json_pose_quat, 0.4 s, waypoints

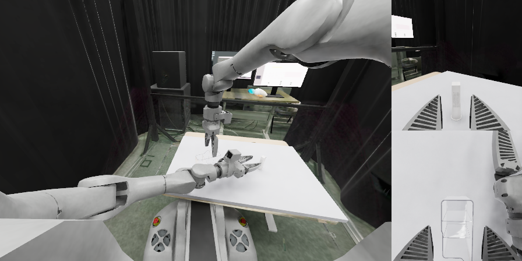R 319 -54 131, -1 0 -100, -95 -32 1, 86. L 284 -287 81, 43 -89 -16, -90 -43 0, 49. Base. Camera -244 26 570, 87 0 -50, 0 -100 0
{"right": {"position": [0.319, -0.054, 0.131], "rotation": [0.004, 0.814, -0.581, -0.002], "gripper": 0.086}, "left": {"position": [0.284, -0.287, 0.081], "rotation": [0.345, 0.643, -0.407, 0.549], "gripper": 0.049}, "base": [0.000, 0.000, 0.000]}

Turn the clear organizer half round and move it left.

{"right": {"position": [0.320, -0.053, 0.134], "rotation": [0.003, 0.814, -0.581, -0.002]}, "left": {"position": [0.283, -0.286, 0.081], "gripper": 0.050}}
